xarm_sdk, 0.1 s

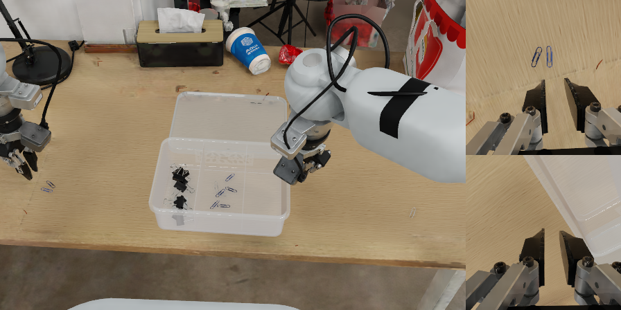R 619 -133 122, 27 -4 -96, 55 83 12, 17. L 643 419 58, 0 0 -100, -98 22 0, 18. Camera 8 -15 865, 66 1 -75, 4 -100 1
right.set_servo_cartesian([619.3, -133.4, 122.0, 172.8, 14.4, 144.8])
right.set_gripper_position(143)
left.set_servo_cartesian([642.8, 418.5, 58.2, -180.0, -0.1, -102.7])
left.set_gripper_position(150)

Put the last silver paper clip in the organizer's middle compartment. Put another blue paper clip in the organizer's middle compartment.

right.set_servo_cartesian([620.6, -170.2, 117.0, 174.0, 14.6, 146.1])
right.set_gripper_position(149)
left.set_servo_cartesian([642.3, 418.2, 57.8, -179.9, -0.1, -102.8])
left.set_gripper_position(151)
